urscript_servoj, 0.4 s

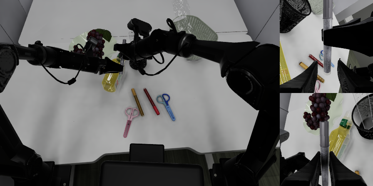R joints 40 113 -79 31 21 9, 385 50 169, 44 56 -70, 20 -82 -53, 14. L joints -8 110 -56 -85 62 77, 341 72 147, 13 -90 -41, -46 -42 78, 35. Camera -114 -1 697, 54 -1 -84, -1 -100 1
servoj([0.6945, 1.9743, -1.3749, 0.5412, 0.3646, 0.1488]) # right
rq_move(219) # right
servoj([-0.1460, 1.9242, -0.9727, -1.4812, 1.0770, 1.3480]) # left
rq_move(166) # left

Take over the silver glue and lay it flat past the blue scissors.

servoj([0.6216, 1.9567, -1.3092, 0.4799, 0.3995, 0.1257]) # right
rq_move(255) # right
servoj([-0.1494, 1.8805, -0.9741, -1.2784, 1.1014, 1.1314]) # left
rq_move(106) # left
